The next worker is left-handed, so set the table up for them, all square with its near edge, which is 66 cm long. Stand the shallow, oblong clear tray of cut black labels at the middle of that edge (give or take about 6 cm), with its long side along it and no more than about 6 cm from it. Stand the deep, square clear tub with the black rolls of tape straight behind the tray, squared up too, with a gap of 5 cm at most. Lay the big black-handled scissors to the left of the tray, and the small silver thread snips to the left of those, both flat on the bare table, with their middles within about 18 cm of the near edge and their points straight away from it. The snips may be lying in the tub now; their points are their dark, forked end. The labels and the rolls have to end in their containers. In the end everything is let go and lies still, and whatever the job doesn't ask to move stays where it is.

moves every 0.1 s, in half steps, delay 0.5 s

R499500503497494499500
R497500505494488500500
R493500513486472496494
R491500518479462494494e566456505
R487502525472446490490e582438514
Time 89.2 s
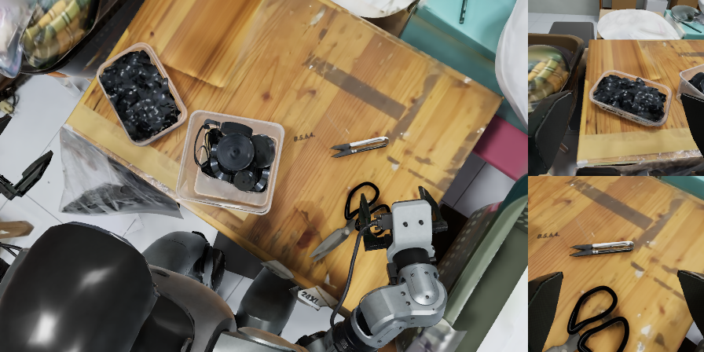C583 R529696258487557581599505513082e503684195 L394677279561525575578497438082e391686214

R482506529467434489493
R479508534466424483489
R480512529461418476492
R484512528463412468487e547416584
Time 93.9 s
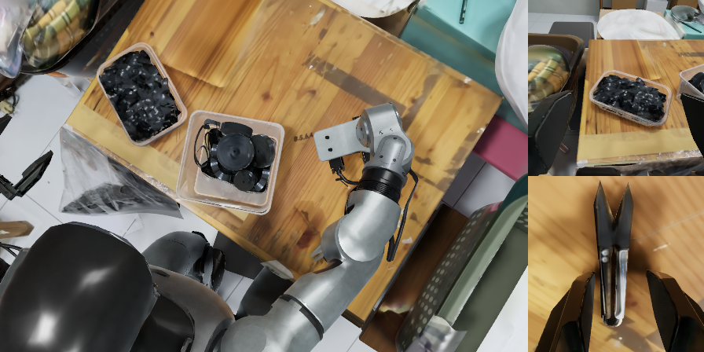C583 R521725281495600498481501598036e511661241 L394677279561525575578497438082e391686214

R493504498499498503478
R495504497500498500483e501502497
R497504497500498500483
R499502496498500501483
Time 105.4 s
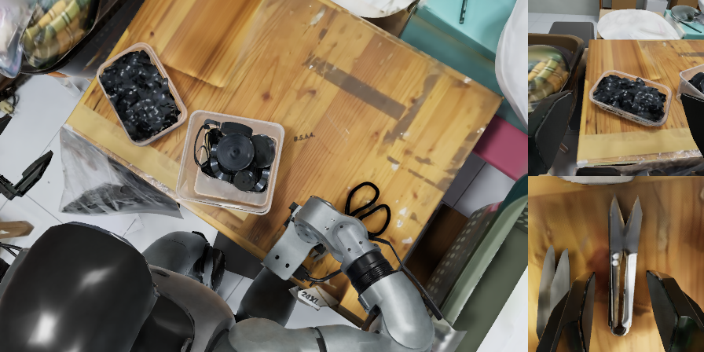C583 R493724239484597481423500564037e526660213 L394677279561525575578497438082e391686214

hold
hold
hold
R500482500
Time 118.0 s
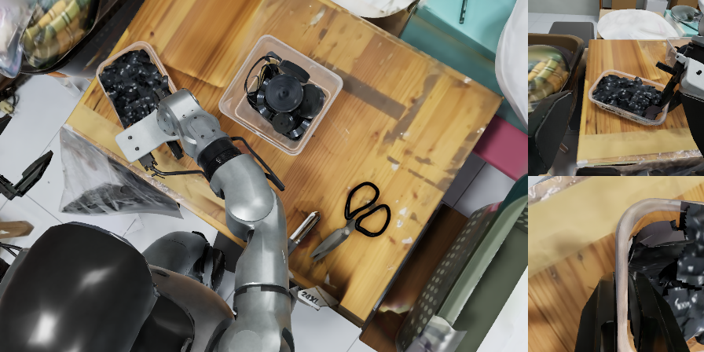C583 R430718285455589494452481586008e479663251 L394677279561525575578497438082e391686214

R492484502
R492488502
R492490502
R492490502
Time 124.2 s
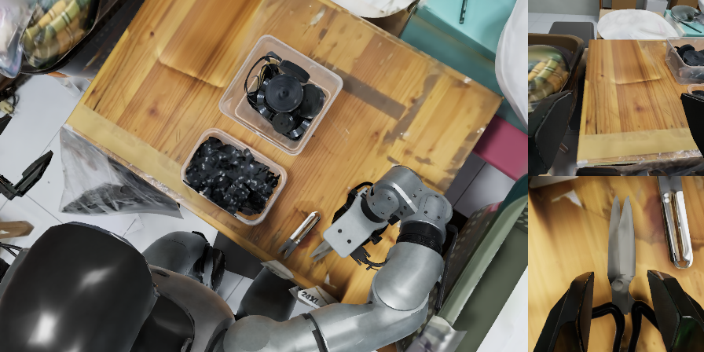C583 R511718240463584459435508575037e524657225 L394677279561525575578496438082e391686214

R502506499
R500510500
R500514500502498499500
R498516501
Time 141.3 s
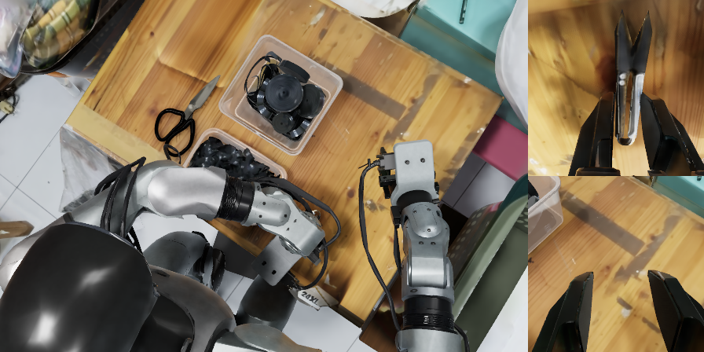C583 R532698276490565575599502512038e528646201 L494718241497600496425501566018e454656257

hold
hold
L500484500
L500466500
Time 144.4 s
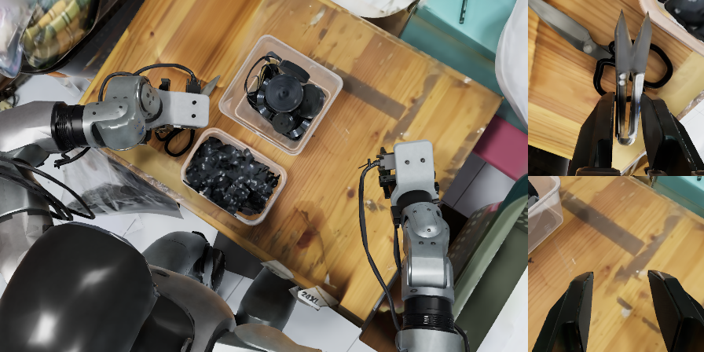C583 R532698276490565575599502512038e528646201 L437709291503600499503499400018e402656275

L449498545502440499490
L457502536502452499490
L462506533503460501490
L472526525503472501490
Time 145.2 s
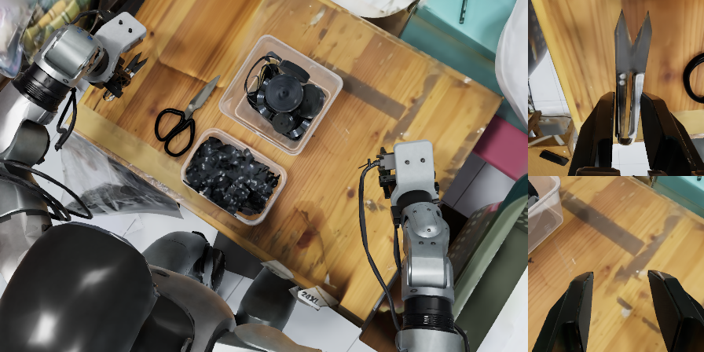C583 R532698276490565575599502512038e528646201 L416709308503600502577499437018e401655274

L486544510506500505490
L486522509504500507490
L487512506502502508490
L485504505502502508522
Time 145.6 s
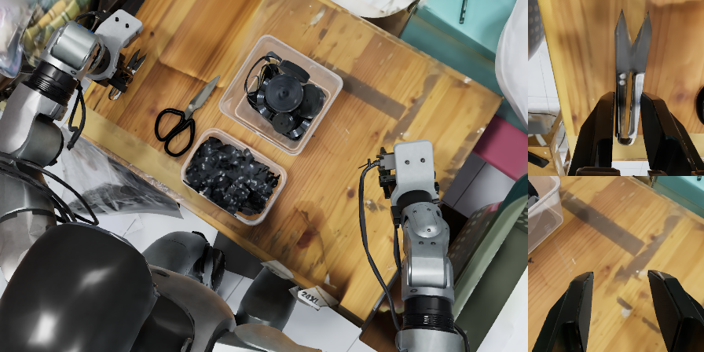C583 R532698276490565575599502512038e528646201 L415718310504600501584497445018e404658275

L484502503502502508522
L486502502502502508517
L486502502502502506500
L487502500
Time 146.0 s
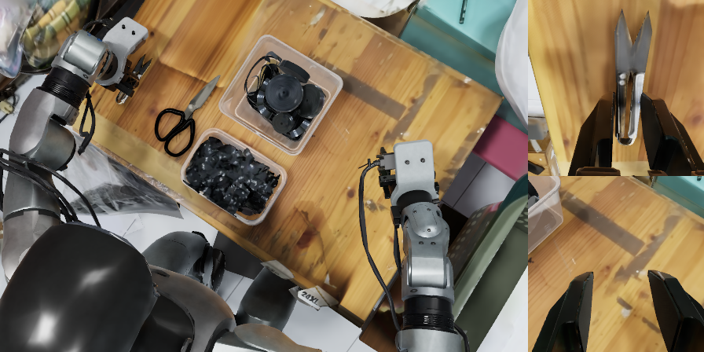C583 R532698276490565575599502512038e528646201 L415725311505600502584497446018e407662274

L487502500
L492502500
L494502500
L496502499
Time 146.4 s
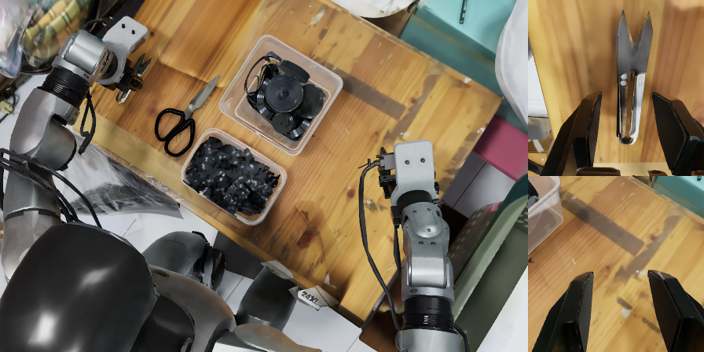C583 R532698276490565575599502512038e528646201 L414725311504600503584499446038e407662274

hold
hold
L498486501
L500470500
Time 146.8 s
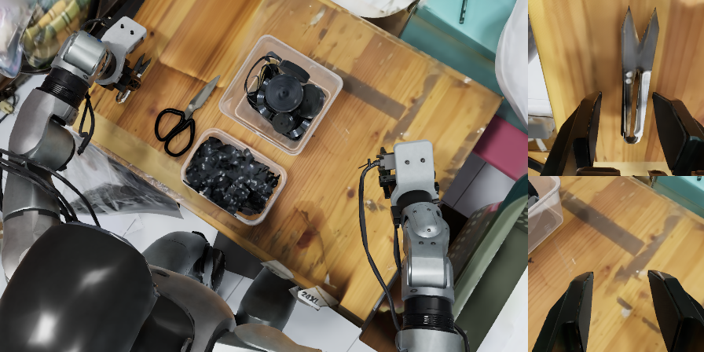C583 R532698276490565575599502512038e528646201 L413725312503600504584500445038e406662274

L494436487
L495410476501506497500
L493404463500508494500
L498418453498510494500
L501428449496510493500
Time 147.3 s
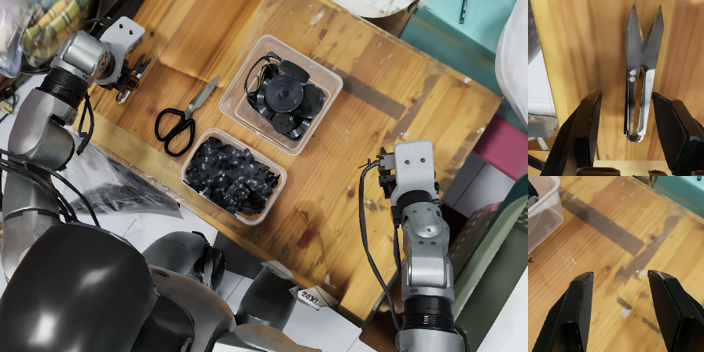C583 R532698276490565575599502512038e528646201 L412724311501600503584501446038e405661274

L506440446493512492500
L507466462491508492500
L511486476494506494500
L516498491496504495500
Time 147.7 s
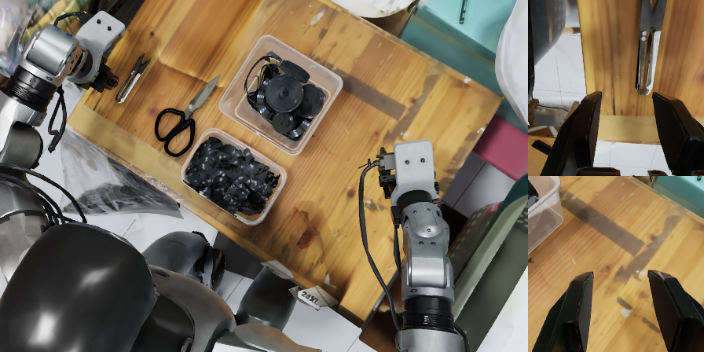C583 R532698276490565575599502512038e528646201 L407710309498600506583505445038e396655272

L513496496
L510496499
L510496499
L509496501
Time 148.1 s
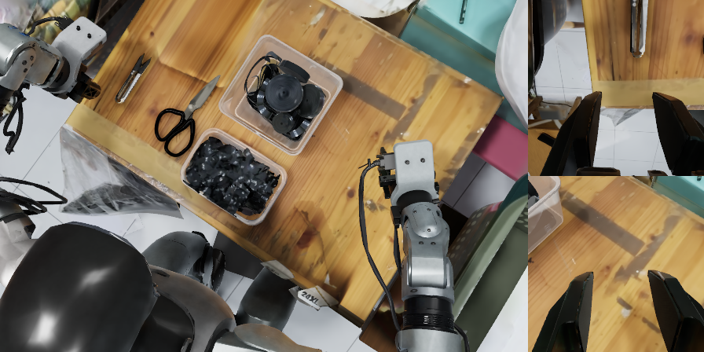C583 R532698276490565575599502512038e528646201 L405700303499600505581504441038e389645269

L507496502
L505496503
hold
hold
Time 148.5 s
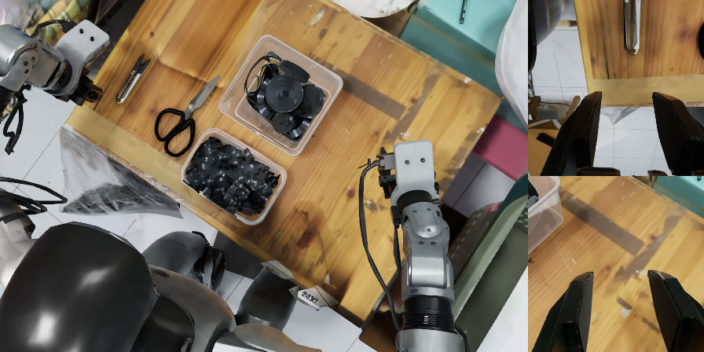C583 R532698276490565575599502512038e528646201 L406700302500600504580502441038e389645269

hold
hold
hold
hold
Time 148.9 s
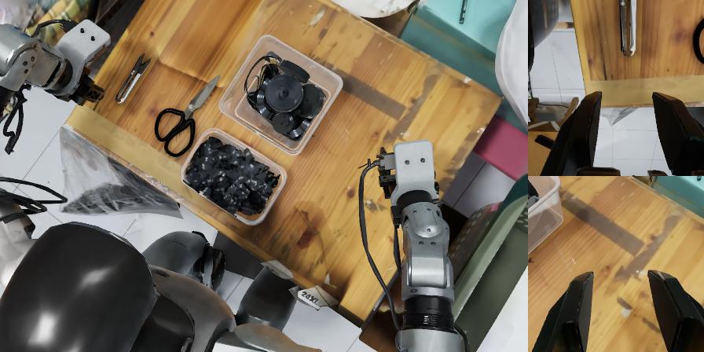C583 R532698276490565575599502512038e528646201 L407700302501600504580501440038e389645269

hold
hold
hold
hold
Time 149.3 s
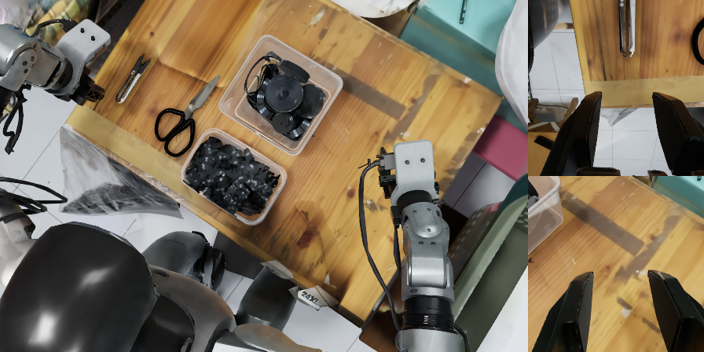C583 R532698276490565575599502512038e528646201 L407700302502600504580501440038e389645269

hold
hold
hold
hold
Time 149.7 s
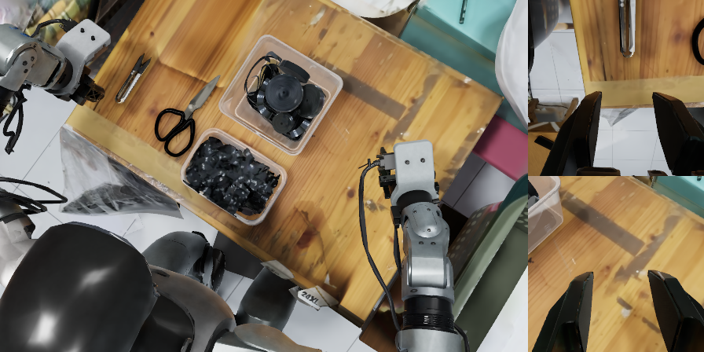C583 R532698276490565575599502512038e528646201 L407700302502600504580501440038e389645269

done
